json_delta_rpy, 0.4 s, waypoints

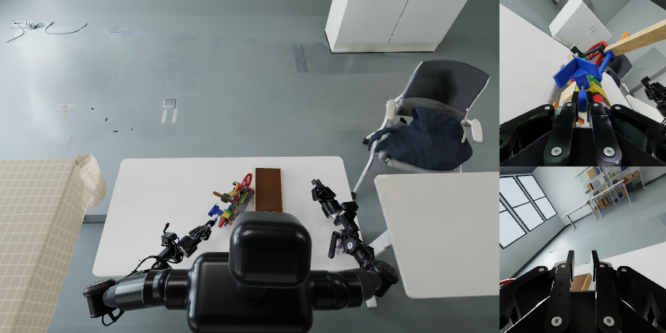R 496 -297 170, 93 37 0, 32 -80 -50, 24. L 316 166 112, 78 -59 -19, -31 -64 70, 12. Camera -134 13 1267, 54 -1 -84, 1 -100 2

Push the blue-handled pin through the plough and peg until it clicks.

{"right": {"position": {"x": 0.0, "y": 0.2, "z": 0.1}, "rotation": {"roll": 0.0, "pitch": 0.3, "yaw": 0.2}, "grip": 0.26}, "left": {"position": {"x": 4.0, "y": -2.0, "z": 0.0}, "rotation": {"roll": 0.0, "pitch": -0.4, "yaw": 0.2}, "grip": 0.00}}
